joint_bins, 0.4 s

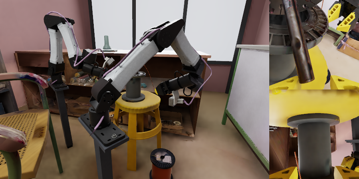R joints -8 141 100 -78 -56 59, 386 -230 97, -14 85 -50, -99 -15 3, 36. L joints -63 103 29 52 -21 -29, 244 -33 149, 72 -61 -34, -51 -79 34, 30. Camera -163 -687 346, 60 73 -33, 77 -64 0

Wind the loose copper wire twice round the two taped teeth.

136 125 118 148 124 144 96 113 144 140 132 87 162 82
